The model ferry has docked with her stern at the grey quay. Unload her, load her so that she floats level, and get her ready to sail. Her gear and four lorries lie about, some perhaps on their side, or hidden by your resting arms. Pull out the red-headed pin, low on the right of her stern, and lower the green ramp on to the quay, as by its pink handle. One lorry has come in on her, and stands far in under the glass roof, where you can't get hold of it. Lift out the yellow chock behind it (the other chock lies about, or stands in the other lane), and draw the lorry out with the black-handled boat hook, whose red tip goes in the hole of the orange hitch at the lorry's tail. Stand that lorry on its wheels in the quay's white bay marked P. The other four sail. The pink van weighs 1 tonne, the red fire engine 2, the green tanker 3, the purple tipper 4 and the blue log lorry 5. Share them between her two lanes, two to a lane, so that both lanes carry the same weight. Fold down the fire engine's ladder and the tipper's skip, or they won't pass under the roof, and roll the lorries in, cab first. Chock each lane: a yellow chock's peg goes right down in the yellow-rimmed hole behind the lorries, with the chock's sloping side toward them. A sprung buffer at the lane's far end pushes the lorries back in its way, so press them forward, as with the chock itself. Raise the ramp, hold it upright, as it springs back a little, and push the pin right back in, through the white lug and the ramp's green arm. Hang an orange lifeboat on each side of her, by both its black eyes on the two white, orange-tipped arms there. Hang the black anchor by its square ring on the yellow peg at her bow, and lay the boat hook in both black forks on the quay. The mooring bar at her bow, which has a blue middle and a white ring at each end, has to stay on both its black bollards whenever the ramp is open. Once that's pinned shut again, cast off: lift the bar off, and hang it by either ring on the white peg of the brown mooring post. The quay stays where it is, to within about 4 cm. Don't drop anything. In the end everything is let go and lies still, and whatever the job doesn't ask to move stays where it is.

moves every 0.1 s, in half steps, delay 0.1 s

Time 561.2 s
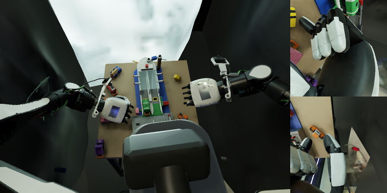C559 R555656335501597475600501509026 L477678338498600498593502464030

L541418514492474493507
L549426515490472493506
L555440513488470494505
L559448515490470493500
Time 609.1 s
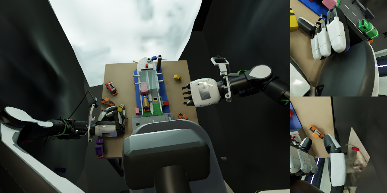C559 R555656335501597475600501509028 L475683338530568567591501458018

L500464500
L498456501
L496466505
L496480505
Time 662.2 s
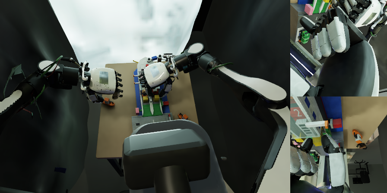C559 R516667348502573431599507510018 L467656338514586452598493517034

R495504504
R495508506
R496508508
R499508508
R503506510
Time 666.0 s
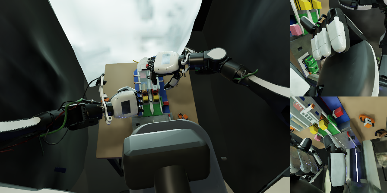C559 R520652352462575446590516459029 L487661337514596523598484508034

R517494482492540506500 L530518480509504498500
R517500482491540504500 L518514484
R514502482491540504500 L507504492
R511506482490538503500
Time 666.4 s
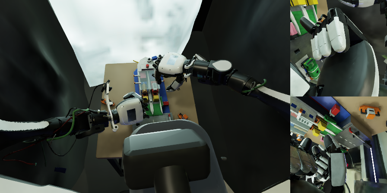C559 R523653352448573456576516438029 L491663335515595527598483505034

R511510482488538501500
R510514483488538501500
R507518482489538498500
R505524484489538496500
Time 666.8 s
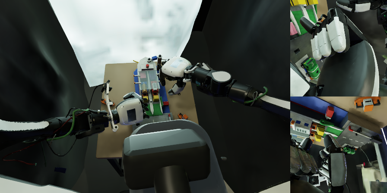C559 R526656351439573468557511418029 L491663335515595526598483505034

R504530482488536494500
R501536482485536494500
R495542481486530491500
R492542483486526491500
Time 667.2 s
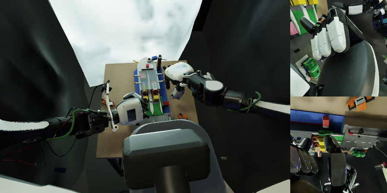C559 R531664350439577482531502405029 L491664335515595526598483505033

R488534484488518494500
R486526485490514497500
R488522487492510499500
R489520488492508499500
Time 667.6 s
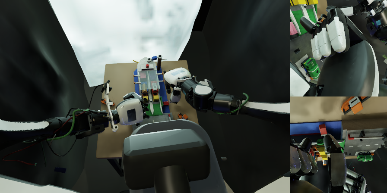C559 R531669349442580485521497402029 L491664335515595526598483505033

R490516490492508499500
R490514493493508500500
R490514493494506502500
R490516490493506500500
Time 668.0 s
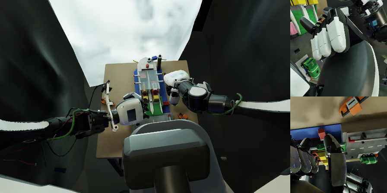C559 R532673349444582487515494401029 L491664335515595526598483505033

R490512490494506502500
R487506492495502504500
R488502494495500506500
R488498494495500506500
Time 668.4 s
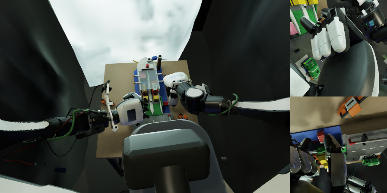C559 R532675348445583487512492401029 L491664335515595526598483505033

R491498494496500505500
R491498494496500505500
R490498493496500505500
R494498495
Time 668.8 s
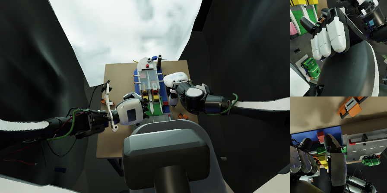C559 R532675348445582486511491401029 L491664335515595526598483505033

R495498496
hold
hold
hold
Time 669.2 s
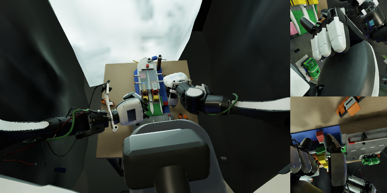C559 R531675348444582486511491401029 L491664335515595526598483505033

hold
R493518498 L511514494
R488538494 L519526488
R488544491 L525540483
R493538490 L525542486
R495522496 L516530491
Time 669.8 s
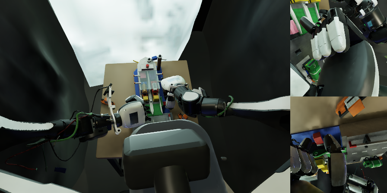C559 R528680347443581486512491401029 L493668333514595528598483506033

R499512498 L510522497
R500504500 L508520501
L504516502
R501502502500500500470 L504510499
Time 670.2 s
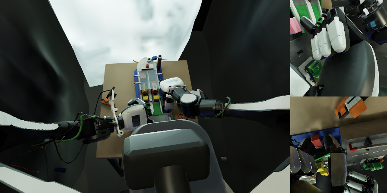C559 R528682346443581486512491401029 L495672333515595527598483505033

R501502502500500500470 L503504500
R503502500500500500483
R503502500500500500487
R503502500500500500487
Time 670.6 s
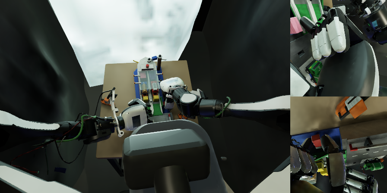C559 R528682346443581486512491401017 L495673333515595527598483505033

R503500500500500500487
R508500501 L500500500499500498468
R514500502500502497490 L500500500499500498468
R516502501 L500500500500500500481
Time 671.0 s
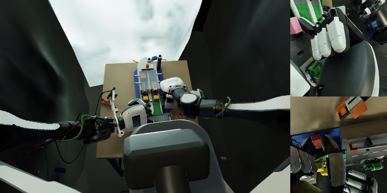C559 R528682346443581485512491401017 L495673333516595526598482505017

R518502501500504497490 L497502500500500503490
R521500501 L497502500500500503490
R524500502499504496490 L497502500498500501490
R518500501
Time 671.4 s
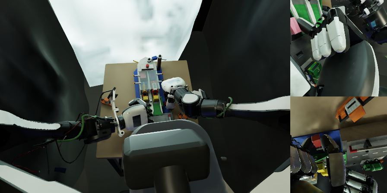C559 R530682347443581486511491401017 L496672333516595526598482505013

R511500502
R508500501
R507500500
R506500501
R506500501
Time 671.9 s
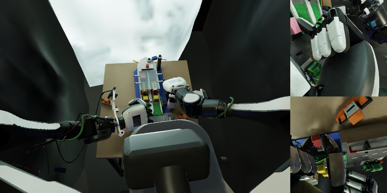C559 R531682347444582486510491401017 L496672333516595526598482505013

R504500502
R504500502
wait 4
R500500500 L498496501487500500490
R497500500 L498494504473500498490
L498492507469498499490
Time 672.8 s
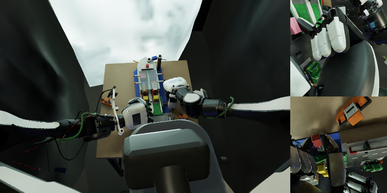C559 R532682347444582486510490401017 L496672334517597517598481506014

L498492507470500497490
L498492507470500497490
L498492507470500497490
L499492508469498496490
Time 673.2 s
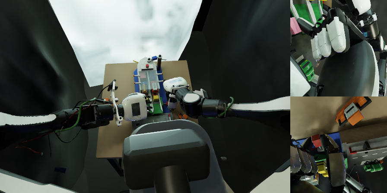C559 R532682347444582487510490401017 L495671334519598498598482509014

L499490508469498496490
L497490510468498494490
L498490511468500494490
L497490512467500493490
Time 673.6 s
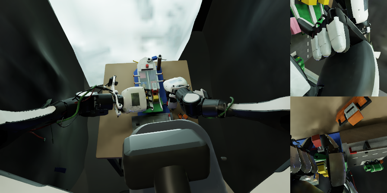C559 R532682347444582487510490401017 L495670336520594473597483515013

L498490514467502493490
L500490513465502494490
L501490514465502494490
L501492514467502493518
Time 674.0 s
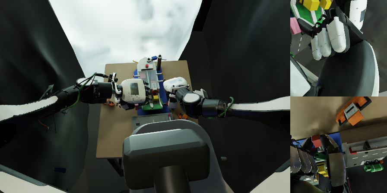C559 R532682347444582487510490401017 L495669337523585454597485520013

L501492514468502491518
L500494510484504495514
L504496509499504498509
L500472510502502499506
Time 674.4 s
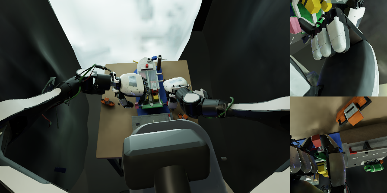C559 R532682347444582487510490401017 L494669338525575439596486522021

L498448514502502496505
L502448506516502498500
L508460494529502498500
L521476469533504500500
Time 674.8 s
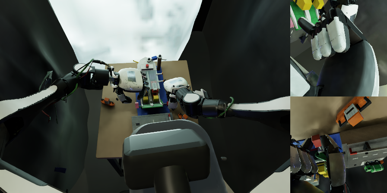C559 R532682347444582487509490401017 L493663341525579445596486523022

L527482457536504501500
L528486451536504501500
L526490448534504502500
L524490452531504501500
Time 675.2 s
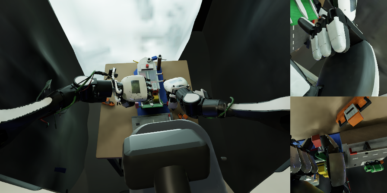C559 R532682347444582487509490401017 L496661336522592468597483517022

L524492452530504503500
L523494457527502502500
L523498460521502501500
L522502466518504501475
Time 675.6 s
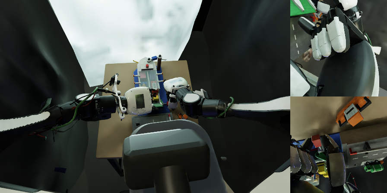C559 R532682347444582487509490401017 L500660330518598492598483513022

L523506470517504500475
L526514475514502499485
L529522478512504499500
L533530480512504499500
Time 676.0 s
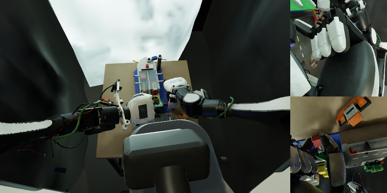C559 R532682347444582487509490401017 L501662328515599504598484511000

L538534484514504495500
L537534489511504494500
L534532499509504496500
L523518520505502496500
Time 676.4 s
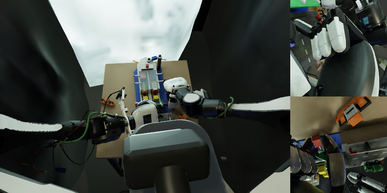C559 R532682347444582487509490401017 L505669327514598515599485508000

L515506534
L509490541
L507480542504500495500
L507480535504500495500
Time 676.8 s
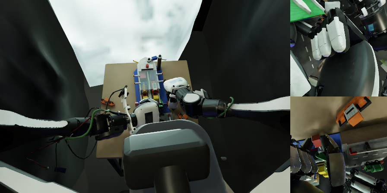C559 R532682347444582487509490401017 L505671331514598513599485508000

L505480529505500496500
L505482524505500496500
L507482522504500495500
L509484518504500495500
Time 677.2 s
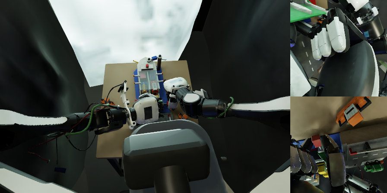C559 R532682347444582487509490401017 L505669335514598513598484508000

L507482520505500496500
L507482520
L509482518504502495500
L509484516504502495500
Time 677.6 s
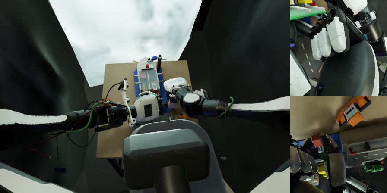C559 R532682347444582487509490401017 L505669337514598513599485508000

L510484513506500495500
L510484510506500495500
L510486507504502495500
L509486508504502495500
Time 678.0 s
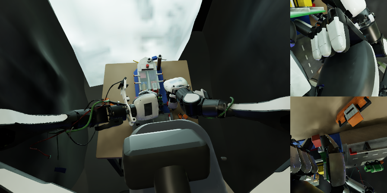C559 R532682347444582487509490401017 L505668338514598513598485508000

L509486508504500495500
L508488507505502496500
L508488507506502498500
L508488507505502496500
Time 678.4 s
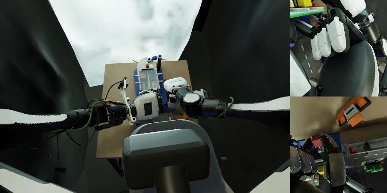C559 R532682347444582487509490401017 L505668338515598513598484508000

L508488507505502496500
L508488507
L508488507
L508488507
L505488506
R495498496501498502490 L505488506
R490498493500496503490 L506488508
R486496491 L508488507
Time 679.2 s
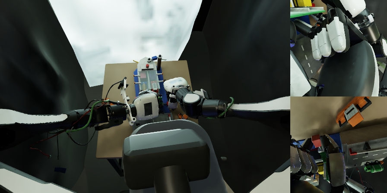C559 R532682347445582487510491401017 L505668338515598513598484508000

R482496489498496504490 L506488505
R477496490499496506490 L505488506
R472496489499494506490 L506488508
R473498488498494504490 L508488507
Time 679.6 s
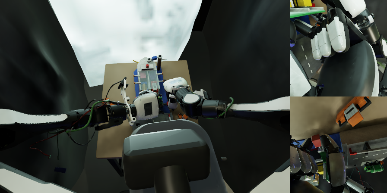C559 R532682347445582487510491401017 L505668338515598513598484508000

R469498489498494507490 L506488505
R466496488498494507490 L505488506
R469498489498494507490 L508488507
R467498490498494507490 L508488507
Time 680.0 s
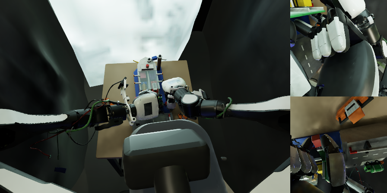C559 R530682347445582487511492401017 L505668338515598513598484508000

R466498488498494507490 L508488507
R469498489496494505490 L505488506
R473498488496494505490 L505488506
R473498488498496507490 L506488508
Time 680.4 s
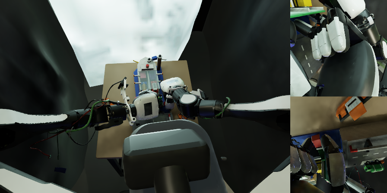C559 R529682347445582486512492401017 L505668338515598513598484508000

R473498488498496507490 L508488507
R473498488498496507490 L506488505
R473498488498494507490 L506488505
R474498489498494507490 L508488507
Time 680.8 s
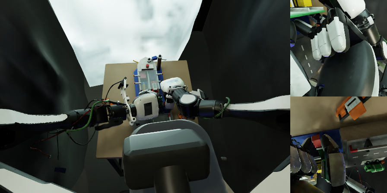C559 R529682347445582487511492401017 L505668338515598513598484508000

R476498488498494507490 L508488507
R476498488498494507490 L508488507
R473498488498494507490 L505488506
R472496486498494507490 L505488506
R469496486498494507490 L505488506
R466496485496494508490 L508488507
R466496485496494508490 L508488507
R466496485496494508490 L506490505
R466496485496492508490 L505488506
R468496487496492508490 L506488508
